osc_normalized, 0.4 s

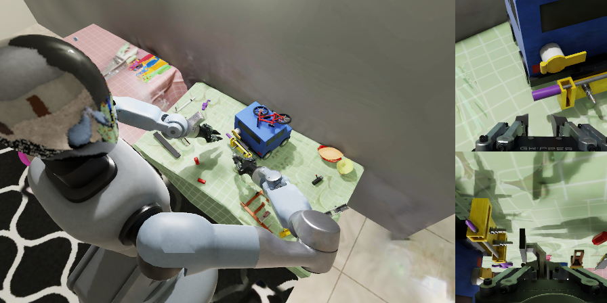R 479 5 94, 20 86 -48, -98 21 -3, 11. L 537 145 73, 66 -20 -73, -41 -91 -11, 27. Camera -15 -393 1122, 41 36 -84, 67 -75 0

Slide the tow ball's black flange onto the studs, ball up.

[0.001, 0.172, -0.140, 0.040, 0.052, 0.098, 1.00, 0.000, 0.000, 0.000, 0.000, 0.000, 0.000, 0.48]
